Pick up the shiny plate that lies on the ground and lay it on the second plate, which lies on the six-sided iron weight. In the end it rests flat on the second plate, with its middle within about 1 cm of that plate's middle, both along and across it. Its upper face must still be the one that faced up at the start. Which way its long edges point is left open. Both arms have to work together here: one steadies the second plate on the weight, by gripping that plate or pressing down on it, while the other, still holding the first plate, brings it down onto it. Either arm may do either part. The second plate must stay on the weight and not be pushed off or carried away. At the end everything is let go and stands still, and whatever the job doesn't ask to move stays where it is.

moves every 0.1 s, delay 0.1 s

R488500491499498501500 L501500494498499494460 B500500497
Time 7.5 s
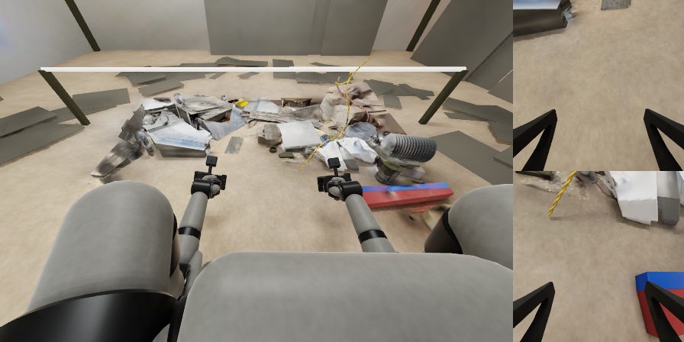C546 R590657385515565574598478499089e577605268 L450658388489565575599517500090e459605268

R477500481498496501500 L500498490497498488460
R481503483497497501500 L498498492498498491461
R483509480496497501500 L498498492498498491481
R480504478497496501500 L501499489497497486500
R483503483498497501500e493507485 L497498492498498491500
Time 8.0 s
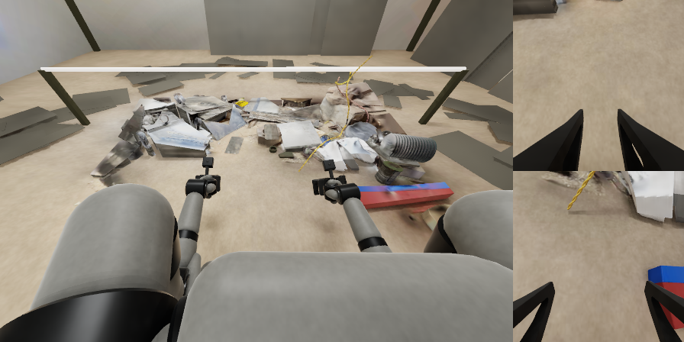C546 R582656380510567574598481504089e577607263 L451658384497569572600503501035e459606266

R482506482497497501500e490507485 L500498492498498491500
R477504478496496501500 L502498489497498487500
R483501484498497501500 L498498493498498491500
R482504483498497501500 L499498493498498491500
R480504478497496500500 L502497490497497486500
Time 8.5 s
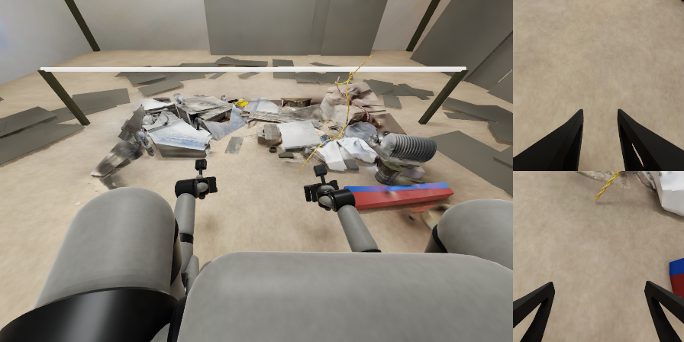C546 R570657371503570571598484512089e575610255 L451658379509573568598483506035e459607264

R483503483497497500500 L498497493499498491500
R483504482497497500500 L500498493499498491500
R481501480497497500500 L502498489497498487500
R484501484498497500500e493503488 L498497492498498491500
R484504482497497501500e492503487 L499497493498498491500
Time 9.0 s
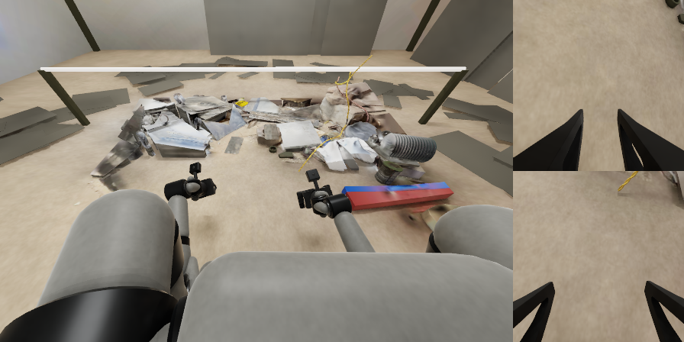C546 R559657363496573568597486520089e575610250 L452658374521574564593464511035e461608263

R479503478497497501500 L502497490497498486500
R482501485498498501500 L499497493499498491500
R482504483497497501500 L500498493499498491500
R482502480497497500500 L502498489497497487500
R485501484498497500500 L498498493498498491500
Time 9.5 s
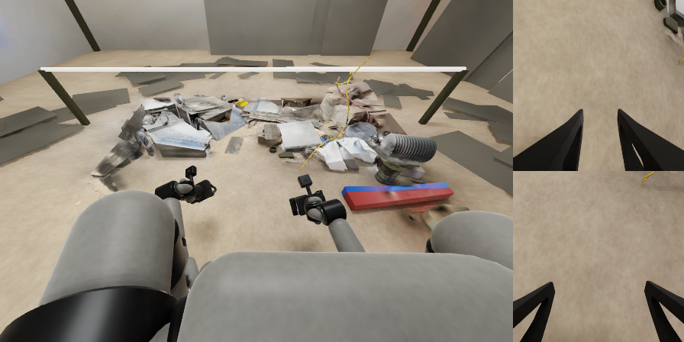C546 R550657355491576565596489526089e572611245 L454657369533571562584448516035e462609262

R484503482498497500500 L500498493498498490500
R481502479497497500500 L501498490497498487500
R483502483498497500500 L498498493498498491500
R484503483498497500500 L500497494498498491500
R482501481498497500500 L501496491497497487500
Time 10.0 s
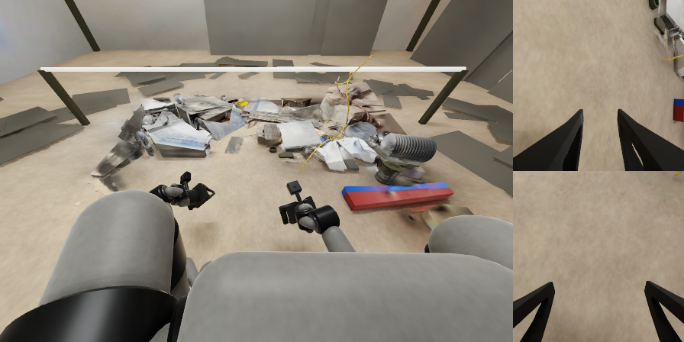C546 R539658346484578561594493533089e572611241 L454658364544568559573435521035e462609262

R483501484498497501500 L498497494498497491500
R485503483497498500500 L500497494499498490500
R482502480497497500500e492501490 L502495492498498486500e494498500
R483501484498497501500 L498497493498498491500
R484503484497497501500 L495499493498498494500
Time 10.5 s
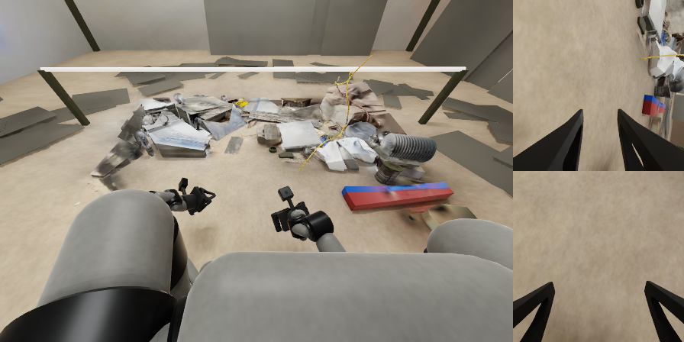C546 R529658338480580557592495539089e570611238 L457657359556559558556421527035e463608263

R485500486498497500500 L494498492497498493500
R481499485499497501500 L496498493497498491500
R493500492 L499496498500499495500
R495502492499499499500 L498496499500498496500
R493501492 L499497498500498495500
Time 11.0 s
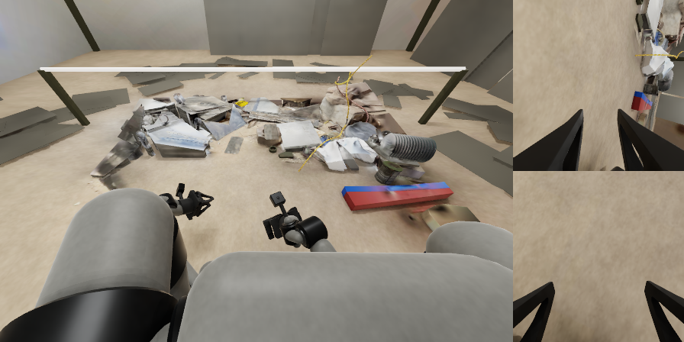C546 R522658333475581554590499544089e569611235 L456657355561556556547418532035e462608263

R492500492499499500500e493501495 L498497498500499495500e491499497
R495501493 L499496499500499496500e490499496
R494500493499499501500 L493501497498499499500
R493500494 L495501497
R495500495499499500500 L496500497499499498500
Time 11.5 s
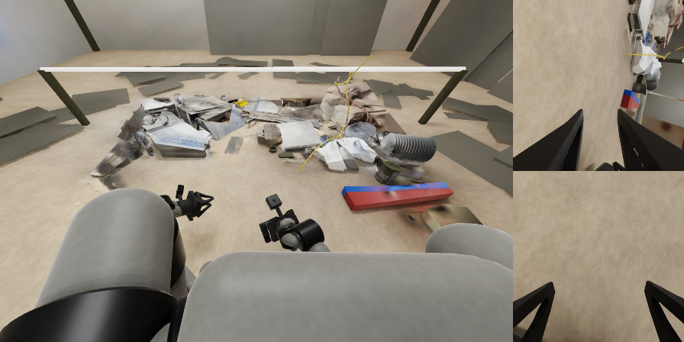C546 R519658330474581552589499545089e567611234 L457656354565551557539414533035e460608263

R495501493 L497498498
R497502495 L496499499500499499500
R499501497 L496499500e492499496
L496498500e492499497
L495501499
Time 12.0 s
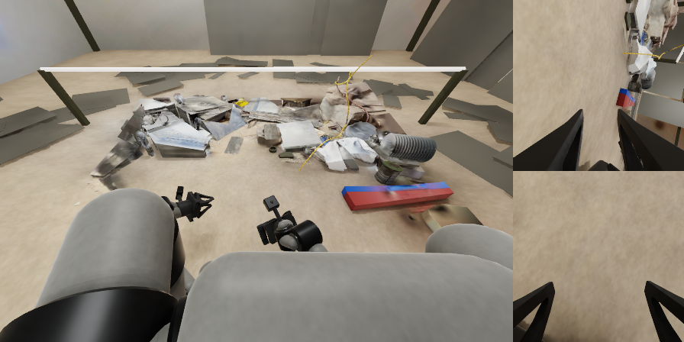C546 R516658328473582551588500547089e567611233 L457655353566549557535413534035e459608262

L496502500
L498500501
L498499501
L498499501
hold
